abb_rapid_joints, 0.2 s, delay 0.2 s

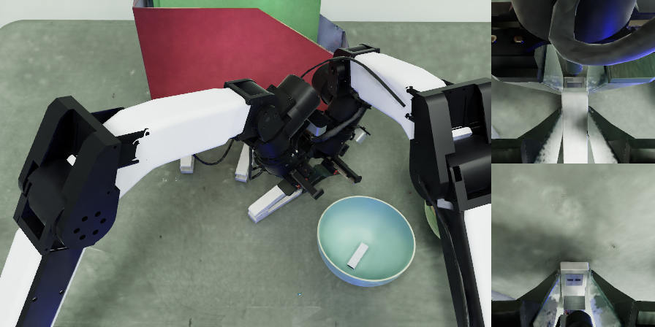R joints 18 136 112 -74 -28 68, 379 -93 14, -31 39 -87, -79 -61 1, 22. L joints -46 128 106 -46 1 7, 363 -73 43, 21 -27 -94, -79 -61 0, 20. Camera -111 -6 691, 62 1 -78, 2 -100 0
T_ROB_R: MoveAbsJ [18.4,136.2,112.2,-74.4,-28.2,68.3], vmax, fine, tool0;
T_ROB_R: g_MoveTo 22.3;
T_ROB_L: MoveAbsJ [-46.1,128.1,105.6,-46.3,1.0,7.1], vmax, fine, tool0;
T_ROB_L: g_MoveTo 20.1;

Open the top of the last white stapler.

T_ROB_R: MoveAbsJ [18.5,136.2,112.0,-74.2,-28.1,68.3], vmax, fine, tool0;
T_ROB_R: g_MoveTo 0.0;
T_ROB_L: MoveAbsJ [-45.7,119.7,92.6,-34.4,2.1,7.3], vmax, fine, tool0;
T_ROB_L: g_MoveTo 15.0;
